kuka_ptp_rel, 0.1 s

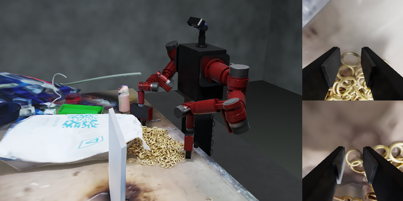R joints 158 -132 34 21 38 -90 23, 392 -30 12, 0 0 -100, -57 82 0, 28. L joints 0 35 23 -116 101 -69 -33, 264 396 13, 0 0 -100, 50 86 0, 32. Camera 942 1678 847, -32 -88 -34, -94 34 0

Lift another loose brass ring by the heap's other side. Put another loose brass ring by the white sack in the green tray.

R: PTP_REL {A1 -1.04, A2 1.11, A3 0.00, A4 2.91, A5 -0.63, A6 -1.38, A7 0.78}
R: GRIP(22.6)
L: PTP_REL {A1 -0.67, A2 -0.16, A3 -0.39, A4 -0.34, A5 -0.75, A6 -0.75, A7 0.13}
L: GRIP(23.6)
